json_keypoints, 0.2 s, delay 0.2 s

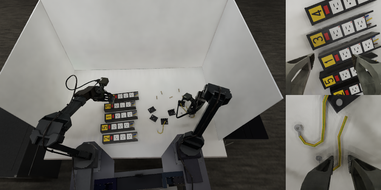R 257 -423 18, -2 1 -100, 58 -82 -2, 21. L 330 169 184, 18 -16 -97, -34 -93 10, 68. Camera -155 -35 1071, 49 -3 -87, -10 -99 -2
{"right": {"points": [259.2, -423.8, 138.1, 245.2, -406.4, 18.4, 268.8, -439.7, 17.8]}, "left": {"points": [308.4, 189.0, 300.0, 314.7, 128.2, 187.8, 344.7, 210.1, 179.3]}}

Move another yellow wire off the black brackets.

{"right": {"points": [283.3, -381.8, 176.4, 271.5, -363.0, 56.7, 291.7, -399.4, 56.2]}, "left": {"points": [308.2, 189.0, 300.0, 314.6, 128.2, 187.8, 344.6, 210.1, 179.4]}}
